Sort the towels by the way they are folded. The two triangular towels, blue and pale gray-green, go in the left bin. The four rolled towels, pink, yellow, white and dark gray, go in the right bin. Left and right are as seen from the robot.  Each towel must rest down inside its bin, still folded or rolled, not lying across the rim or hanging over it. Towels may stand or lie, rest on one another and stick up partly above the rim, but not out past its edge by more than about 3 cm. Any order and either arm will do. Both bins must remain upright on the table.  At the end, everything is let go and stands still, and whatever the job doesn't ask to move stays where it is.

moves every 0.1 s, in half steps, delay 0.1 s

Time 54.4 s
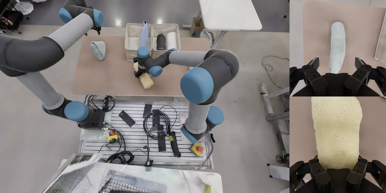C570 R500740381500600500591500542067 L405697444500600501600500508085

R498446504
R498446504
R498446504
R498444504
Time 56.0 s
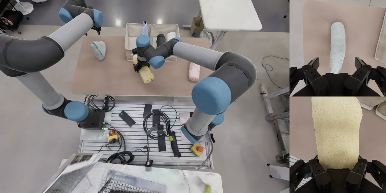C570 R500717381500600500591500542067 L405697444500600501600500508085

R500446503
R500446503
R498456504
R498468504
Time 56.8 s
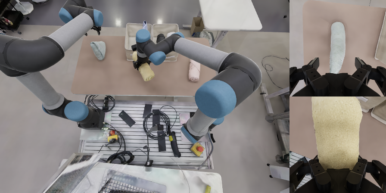C570 R500709381500600500591500542067 L405697444500600501600500508085

R500492503
R499494501
hold
hold
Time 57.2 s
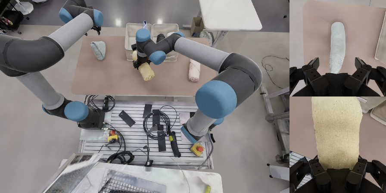C570 R500708381500600500591500542067 L405697444500600501600500508085

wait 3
R503500521499504501490
R511498583497512503490
R529494668495526507490
R561494762494538511490
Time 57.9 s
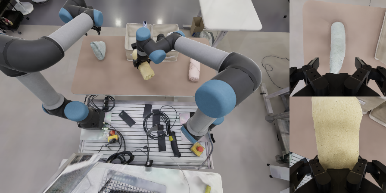C570 R500707384499600500592501540066 L405697444500600501600500508085

R556496730495534510490
R595500782495542513490
R580504712497532511490
R619508752497538511490
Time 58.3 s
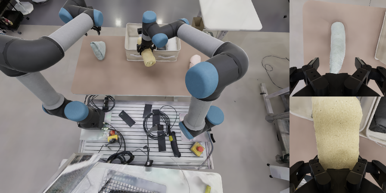C570 R506706413495600499596505526066 L405697444500600501600500508085

R596510691498530510490
R630514719497534511490
R646516716498534513490
R620516669498528510490
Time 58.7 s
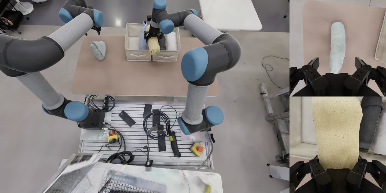C570 R519706439490600499599510512066 L405697444500600501600500508085

R607516638498522507490
R571514587498514504490
R544512552499508501490
R526510528
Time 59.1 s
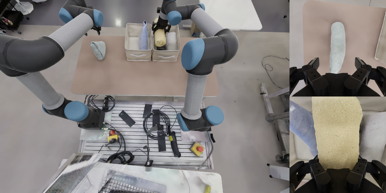C570 R531707457487599500599513502066 L405697444500600501600500508085

R515508513
R510508507
R507508505
R506508503
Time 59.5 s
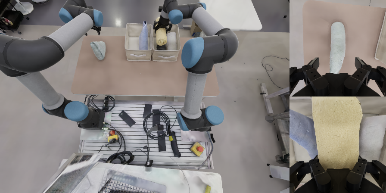C570 R533707460487599500599513501066 L405697444500600501600500508085

R503506500
hold
hold
hold
